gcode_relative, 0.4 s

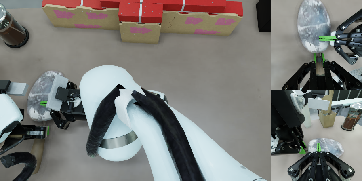R 441 252 50, 17 91 -38, 98 -19 -2, 0. L 371 272 32, 12 -20 -97, -10 -98 19, 23. Camera 300 5 650, 27 0 -96, -5 -100 -1

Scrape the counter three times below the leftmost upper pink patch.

T1 G91 G1 X-0.5 Y-0.8 Z-7.0 A0.0 B0.0 C0.0 S0.4
T2 G91 G1 X0.0 Y0.0 Z0.0 A0.0 B0.0 C0.0 S0.2
